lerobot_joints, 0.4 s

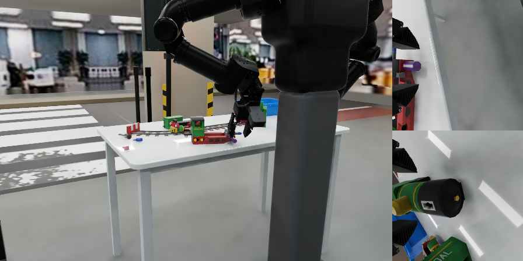R joints 145 -124 -68 -113 106 72 78, 335 -301 68, 71 -33 -62, 63 68 36, 67. L joints 113 126 32 -137 -106 21 -71, 185 144 58, 51 -16 -85, 31 95 0, 49. Camera -729 828 344, 86 -46 -23, -47 -88 0
{"right_j1.pos": 145.1, "right_j2.pos": -124.0, "right_j3.pos": -68.0, "right_j4.pos": -113.1, "right_j5.pos": 106.2, "right_j6.pos": 71.9, "right_j7.pos": 78.3, "right_grip.pos": 68, "left_j1.pos": 113.3, "left_j2.pos": 126.5, "left_j3.pos": 31.6, "left_j4.pos": -137.0, "left_j5.pos": -106.2, "left_j6.pos": 20.7, "left_j7.pos": -70.9, "left_grip.pos": 50}

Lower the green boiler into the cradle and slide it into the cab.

{"right_j1.pos": 144.2, "right_j2.pos": -125.1, "right_j3.pos": -68.1, "right_j4.pos": -110.0, "right_j5.pos": 98.9, "right_j6.pos": 71.9, "right_j7.pos": 71.6, "right_grip.pos": 69, "left_j1.pos": 113.3, "left_j2.pos": 126.5, "left_j3.pos": 31.6, "left_j4.pos": -137.0, "left_j5.pos": -106.2, "left_j6.pos": 20.7, "left_j7.pos": -70.9, "left_grip.pos": 50}
